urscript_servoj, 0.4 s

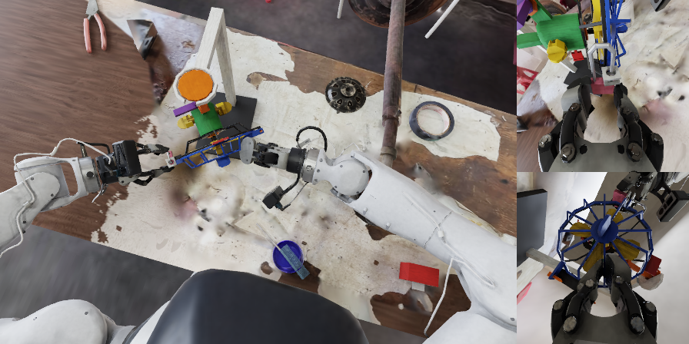R joints -154 62 143 -95 -113 31 -14, 424 100 197, 3 99 -15, -52 14 84, 3. L joints 14 18 -4 -125 42 -31 15, 360 271 177, 56 -74 -38, -82 -44 -35, 31. Camera 203 4 833, 27 7 -96, 26 -97 0
servoj([-2.6911, 1.0782, 2.4955, -1.6502, -1.9741, 0.5494, -0.2391]) # right
rq_move(249) # right
servoj([0.2357, 0.3137, -0.0757, -2.1763, 0.7382, -0.5359, 0.2587]) # left
rq_move(188) # left

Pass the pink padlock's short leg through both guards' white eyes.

servoj([-2.6818, 1.0864, 2.4816, -1.6491, -1.9659, 0.5587, -0.2362]) # right
rq_move(255) # right
servoj([0.2459, 0.2915, -0.0509, -2.1485, 0.7698, -0.5205, 0.2885]) # left
rq_move(255) # left
